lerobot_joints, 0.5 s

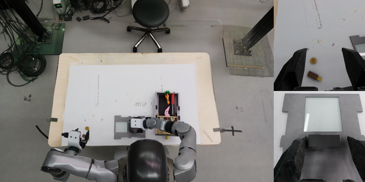R joints -58 -23 100 29 49 -7 16, 209 63 18, 1 76 -65, 100 0 1, 55. L joints 54 121 -45 -22 -86 -76 3, 168 291 172, 80 -14 -59, -16 -99 0, 49. Camera 65 38 1115, 31 -1 -95, -1 -100 1
{"right_j1.pos": -58.2, "right_j2.pos": -23.2, "right_j3.pos": 99.8, "right_j4.pos": 28.7, "right_j5.pos": 48.6, "right_j6.pos": -7.5, "right_j7.pos": 16.0, "right_grip.pos": 67, "left_j1.pos": 54.1, "left_j2.pos": 120.9, "left_j3.pos": -44.9, "left_j4.pos": -22.3, "left_j5.pos": -86.0, "left_j6.pos": -76.3, "left_j7.pos": 2.7, "left_grip.pos": 59}

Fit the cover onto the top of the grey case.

{"right_j1.pos": -57.5, "right_j2.pos": -22.9, "right_j3.pos": 100.0, "right_j4.pos": 30.1, "right_j5.pos": 48.2, "right_j6.pos": -8.4, "right_j7.pos": 16.9, "right_grip.pos": 68, "left_j1.pos": 54.1, "left_j2.pos": 120.9, "left_j3.pos": -44.9, "left_j4.pos": -22.3, "left_j5.pos": -86.0, "left_j6.pos": -76.3, "left_j7.pos": 2.7, "left_grip.pos": 60}
